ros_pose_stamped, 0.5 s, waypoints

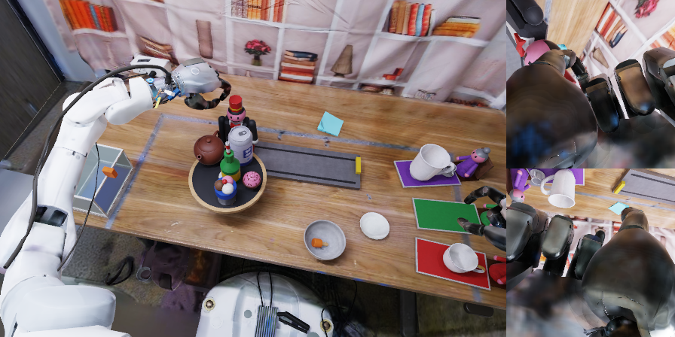R 391 -372 270, 43 64 -63, -90 35 -26, 35, tips 42 -145 239, 43 -189 239, 36 -145 142, 59 -145 137, 72 -151 118. L 639 218 256, 37 -22 -90, 78 -46 43, 0, tips -35 171 215, -38 178 216, -21 160 127, 2 159 126, 18 171 111. Camera 30 28 884, 54 9 -84, 16 -99 0
right_pose: {position: {x: 0.3906, y: -0.3717, z: 0.2702}, orientation: {x: -0.555, y: 0.713, z: 0.134, w: 0.407}}
right_gripper: {position: 0.0350}
right_thumb: {thumb_x: 0.0423, thumb_y: -0.1448, thumb_z: 0.2391}
right_index: {index_x: 0.0434, index_y: -0.1892, index_z: 0.2385}
right_middle: {middle_x: 0.0358, middle_y: -0.1453, middle_z: 0.1421}
right_ring: {ring_x: 0.0594, ring_y: -0.1446, ring_z: 0.1367}
right_little: {little_x: 0.0719, little_y: -0.1508, little_z: 0.1183}
left_pose: {position: {x: 0.6385, y: 0.2183, z: 0.2561}, orientation: {x: 0.848, y: 0.483, z: 0.108, w: 0.190}}
left_gripper: {position: 0.0000}
left_thumb: {thumb_x: -0.0346, thumb_y: 0.1712, thumb_z: 0.2145}
left_index: {index_x: -0.0379, index_y: 0.1785, index_z: 0.2162}
left_middle: {middle_x: -0.0208, middle_y: 0.1597, middle_z: 0.1267}
left_ring: {ring_x: 0.0019, ring_y: 0.1595, ring_z: 0.1264}
left_little: {little_x: 0.0180, little_y: 0.1714, little_z: 0.1112}

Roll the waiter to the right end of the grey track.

right_pose: {position: {x: 0.3907, y: -0.3716, z: 0.2700}, orientation: {x: -0.555, y: 0.713, z: 0.133, w: 0.407}}
right_gripper: {position: 0.0357}
right_thumb: {thumb_x: 0.0424, thumb_y: -0.1453, thumb_z: 0.2390}
right_index: {index_x: 0.0436, index_y: -0.1886, index_z: 0.2383}
left_pose: {position: {x: 0.6361, y: 0.1787, z: 0.2557}, orientation: {x: 0.849, y: 0.481, z: 0.107, w: 0.191}}
